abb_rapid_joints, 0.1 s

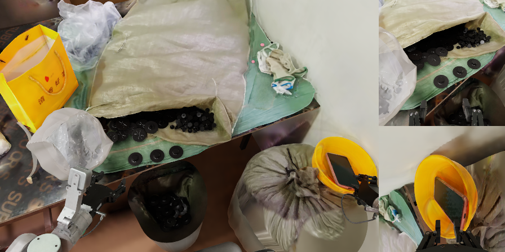R joints -50 10 49 -127 132 4 -51, 209 -527 108, 60 -30 -74, -66 32 -68, 22. L joints 5 65 26 -122 -55 20 6, 418 160 133, 70 -50 -50, -58 -82 0, 62. Camera 116 19 876, 48 -15 -87, -29 -96 0
T_ROB_R: MoveAbsJ [-49.8,9.7,48.8,-127.4,132.0,4.1,-50.9], vmax, fine, tool0;
T_ROB_R: g_MoveTo 22.2;
T_ROB_L: MoveAbsJ [4.9,64.8,25.6,-122.1,-55.2,20.4,5.7], vmax, fine, tool0;
T_ROB_L: g_MoveTo 62.2;

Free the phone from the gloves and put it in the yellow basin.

T_ROB_R: MoveAbsJ [-50.6,9.5,52.4,-131.0,134.8,3.8,-54.3], vmax, fine, tool0;
T_ROB_R: g_MoveTo 22.8;
T_ROB_L: g_MoveTo 62.4;
